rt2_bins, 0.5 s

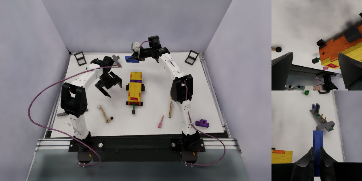R 535 25 200, 19 92 -35, 91 -4 41, 10. L 326 145 104, 4 -12 -99, 70 -71 11, 93. Camera -184 -1 961, 51 1 -86, 0 -100 -1

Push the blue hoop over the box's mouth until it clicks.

0 129 113 85 136 174 124 255 133 104 137 160 86 80 0
